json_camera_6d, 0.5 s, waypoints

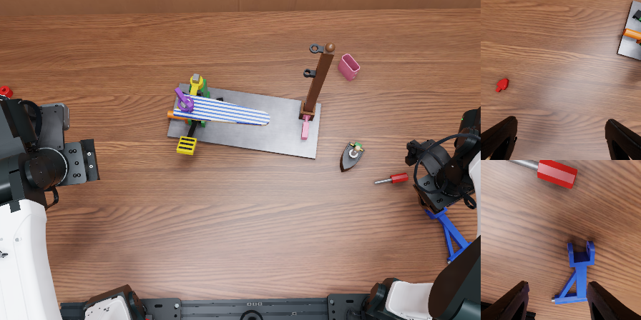R 397 77 837, 9 40 91, 89 -45 11, 48. L -298 -2 718, -6 -13 99, 99 -12 5, 69. Camera 912, 0 -33 -95
{"right": {"position": [0.397, 0.077, 0.837], "rotation": [-0.450, -0.801, 0.394, 0.888, -0.446, 0.108], "gripper": 0.048}, "left": {"position": [-0.298, -0.002, 0.718], "rotation": [-0.109, -0.984, -0.141, 0.992, -0.117, 0.048], "gripper": 0.069}}

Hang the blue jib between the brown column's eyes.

{"right": {"position": [0.432, 0.086, 0.855], "rotation": [-0.533, -0.696, 0.481, 0.837, -0.516, 0.182], "gripper": 0.048}, "left": {"position": [-0.298, -0.002, 0.718], "rotation": [-0.108, -0.984, -0.140, 0.992, -0.115, 0.047], "gripper": 0.070}}
